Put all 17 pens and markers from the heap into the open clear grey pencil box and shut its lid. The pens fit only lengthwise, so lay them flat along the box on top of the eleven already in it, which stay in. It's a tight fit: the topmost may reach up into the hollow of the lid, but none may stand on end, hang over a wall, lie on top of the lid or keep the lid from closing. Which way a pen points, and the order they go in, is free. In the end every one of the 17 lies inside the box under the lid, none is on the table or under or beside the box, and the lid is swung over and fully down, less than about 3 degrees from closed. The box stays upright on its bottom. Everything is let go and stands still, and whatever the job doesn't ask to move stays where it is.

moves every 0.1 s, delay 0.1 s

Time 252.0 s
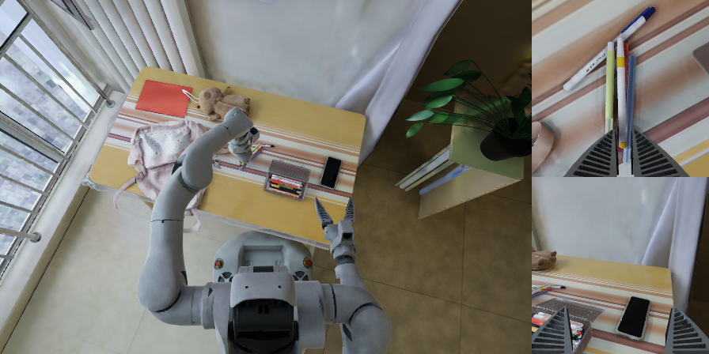C570 R568769327500537593600500500119e549716166 L479815380500600502574501433017e460680318

hold
L500500500500500500489
L500500500500500500489
hold
hold
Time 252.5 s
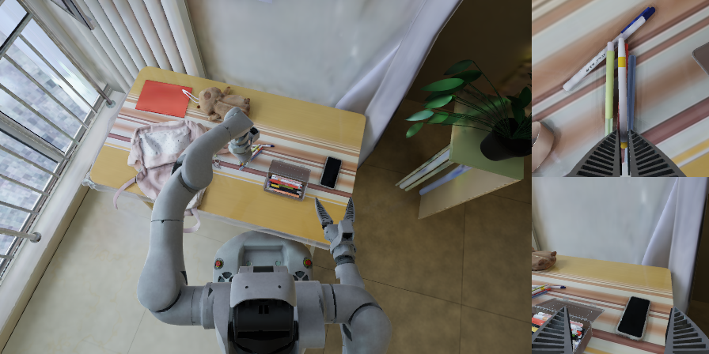C570 R568769327500537593600500500119e549716166 L479815380500600502574501433009e460680318

hold
L500495500500500500492
L500490500500500500492
L499484501500500500492
L499480500
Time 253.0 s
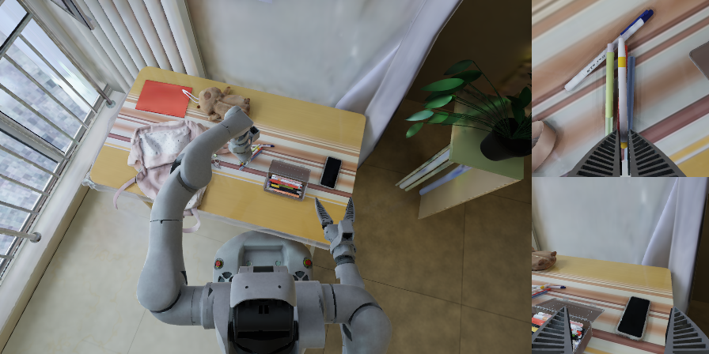C570 R568769327500537593600500500119e549716166 L479812380500600502574501432009e459677318

L500476500
L499473501
L499483501
L500493501
hold
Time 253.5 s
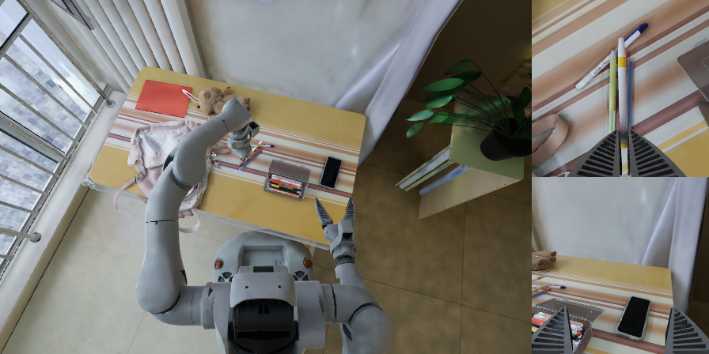C570 R568769327500537593600500500119e549716166 L479803380500600502574501432009e457670318

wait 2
L508499493500506500492
L514499486500513500492
L516499486501517500492
L516498486500518500492
L515499486500518500492
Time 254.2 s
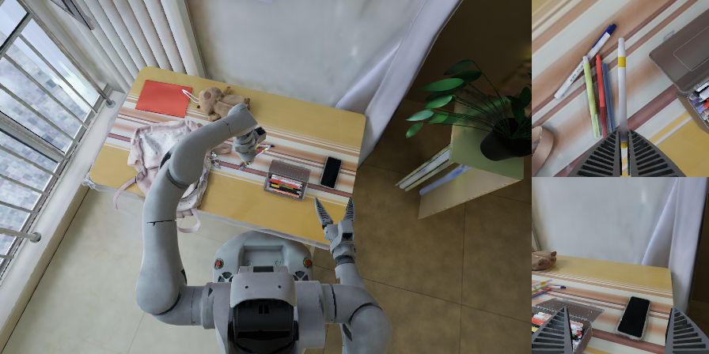C570 R568769327500537593600500500119e549716166 L485803373500600501558501418009e456666317

L516499486500519500492
L516499485500519500492
L517499485500518500492
L516499485500518500492
L516499485500519500492
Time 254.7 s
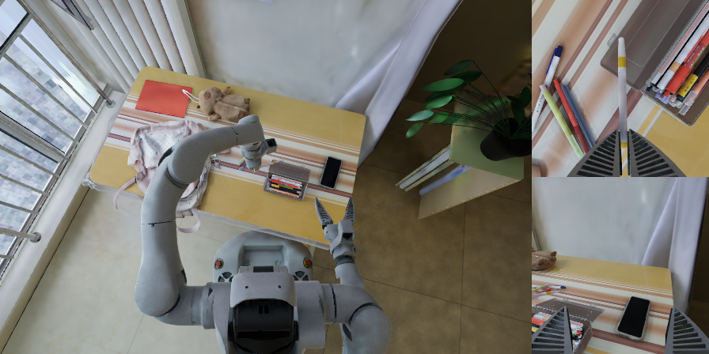C570 R568769327500537593600500500119e549716166 L494802366501600501529501404009e457662316

L516499485500519500492
L516499484500519500492
L516500484500519500492
L516500484500519500492
L516499484500519500492
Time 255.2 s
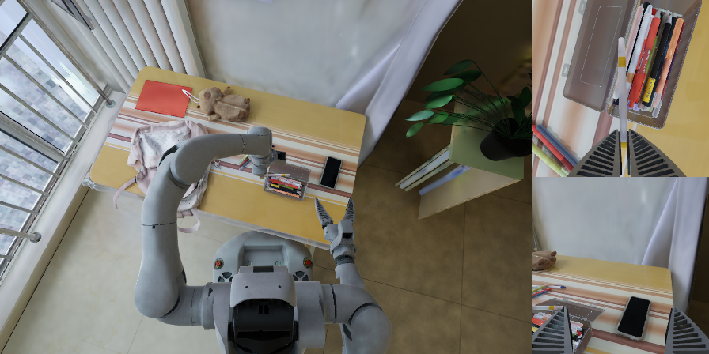C570 R568769327500537593600500500119e549716166 L501802359501600501499501400009e460658314

L516499484500518501492e503498499
L518502483500515501492e504501499
L517506480499510500492
L514506483500507500492
L509507491500504500492
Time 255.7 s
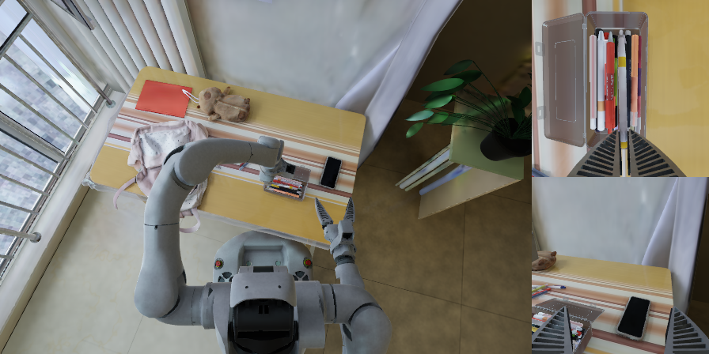C570 R568769327500537593600500500119e549716166 L509803351501600501475501403009e463657313

L503509497
L500508500
L499507501
L500504502501500500514
L500502502501500500509
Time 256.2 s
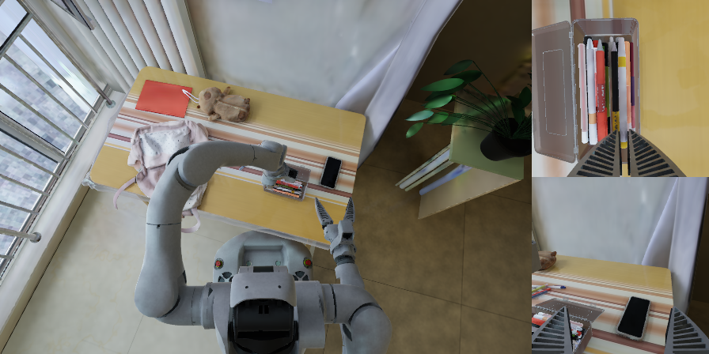C570 R568769327500537593600500500119e549716166 L511806349501600500473501404009e464659313

L499501501500501500507
hold
hold
hold
L499497501
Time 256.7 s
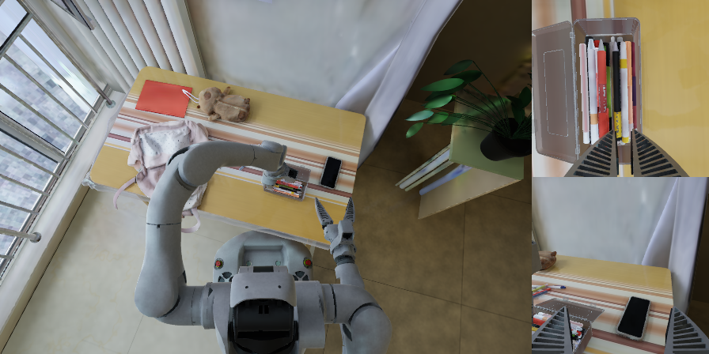C570 R568769327500537593600500500119e549716166 L511806350501600501472501404017e464659313

L500493500
L500488501
L500484500
L501489500
L501495500
